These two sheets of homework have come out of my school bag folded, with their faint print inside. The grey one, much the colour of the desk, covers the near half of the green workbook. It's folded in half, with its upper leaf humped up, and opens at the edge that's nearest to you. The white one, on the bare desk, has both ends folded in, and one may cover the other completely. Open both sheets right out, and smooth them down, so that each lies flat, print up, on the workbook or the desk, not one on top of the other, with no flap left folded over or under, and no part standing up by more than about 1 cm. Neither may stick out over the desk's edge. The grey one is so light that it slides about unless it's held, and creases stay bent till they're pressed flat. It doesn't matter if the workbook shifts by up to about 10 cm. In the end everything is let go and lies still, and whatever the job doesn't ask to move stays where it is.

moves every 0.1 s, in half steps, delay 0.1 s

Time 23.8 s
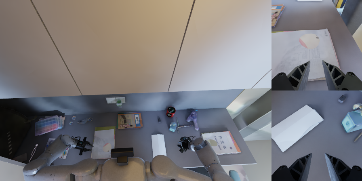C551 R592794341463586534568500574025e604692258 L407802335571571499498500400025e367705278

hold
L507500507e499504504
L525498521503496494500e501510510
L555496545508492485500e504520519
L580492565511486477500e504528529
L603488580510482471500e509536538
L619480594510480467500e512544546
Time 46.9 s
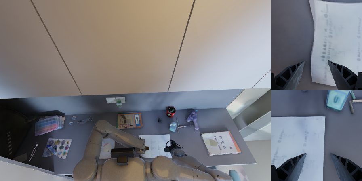C551 R579812343501583556600498502049e606699263 L511813335500598518600500500049e441718344

R500508502 L499508496
R502506502 L499508496
R502506500 L500508498
R502506500 L500508498
R500506500 L500506498
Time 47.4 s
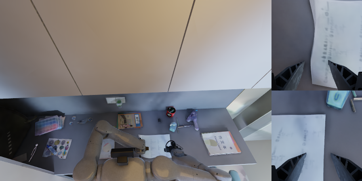C551 R579814343501583556600498502049e606700265 L511815334500598518600500500049e441719343

R500504502 L500506498
R502506500 L500506498
R502506500 L500508498
R502506500 L500508498
R502506502 L500508498
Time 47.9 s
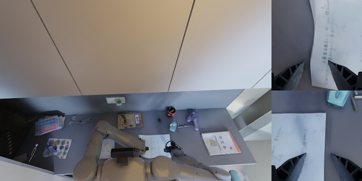C551 R579815343501583556600498502049e606700267 L511816335500598518600500500049e441719343

R502506502 L501506496
R502506500 L501508496
R502504498 L501508496
R502504496 L499506496
R502504496 L499506496
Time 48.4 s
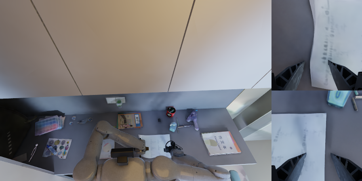C551 R579816344501582557600498502049e607700268 L511816335500598518600500500049e442720343

R502504496 L499506496
R502504496 L499506496
R502504496 L499506496
R502504496 L499506496
R502504496 L499506496
R502504496 L499506496
R502504496 L499506496
R502504496 L499506496
R502504496 L499506496
R502504496 L499506496
R502492496 L499494496
R502480496 L499482496
R502472498 L500474498
R502478498 L501478504
R503480492 L498480502
R504476488499500504500 L494476499501500496500
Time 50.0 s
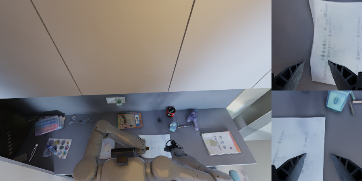C551 R579811344501583556600498502049e606699263 L511813334501598517600500499049e441718344

R506474485499502506500 L496472498
R510474485499502504500 L496472499501498496500
R506484489 L498482500
R506482489500502502500 L496482499501498496500
R504478486499502504500 L494476497
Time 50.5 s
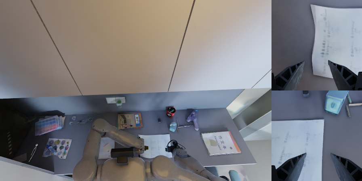C551 R580805341498583556600501502049e603696254 L510806333504598518600496500049e437714344

R508474485499502504500 L494472497499500496500
R508474485499500506500 L496472499499500494500
R507484489 L496482501
R507494493 L498494500
R501500496
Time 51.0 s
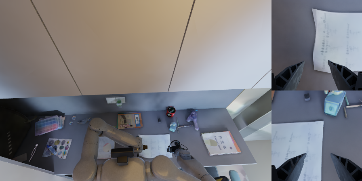C551 R580800339494583556600505502049e600693247 L509801333507598517600493500049e433712345

hold
hold
hold
hold
hold
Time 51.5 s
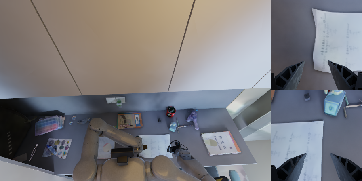C551 R580800339494583556600505502049e600693247 L509801333507598517600493500049e433712345

hold
hold
hold
hold
hold
